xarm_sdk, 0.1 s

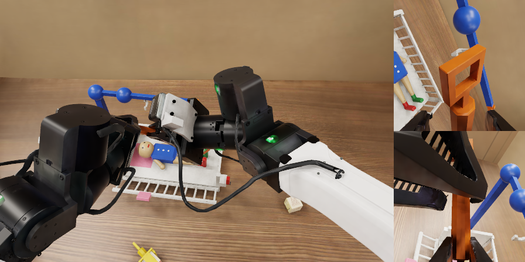R 318 104 288, 23 92 -32, 94 -12 33, 13. L 311 150 302, 88 -8 -47, 42 -36 83, 37. Camera 7 -5 703, 60 6 -80, 5 -100 -4
right.set_servo_cartesian([318.0, 104.2, 288.3, 134.1, -62.3, 125.4])
right.set_gripper_position(122)
left.set_servo_cartesian([311.1, 149.9, 301.6, 119.6, -16.4, 75.9])
left.set_gripper_position(345)

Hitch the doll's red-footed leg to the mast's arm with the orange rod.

right.set_servo_cartesian([318.1, 104.1, 288.4, 134.2, -62.3, 125.4])
right.set_gripper_position(0)
left.set_servo_cartesian([316.7, 149.3, 299.6, 119.9, -16.3, 75.1])
left.set_gripper_position(351)
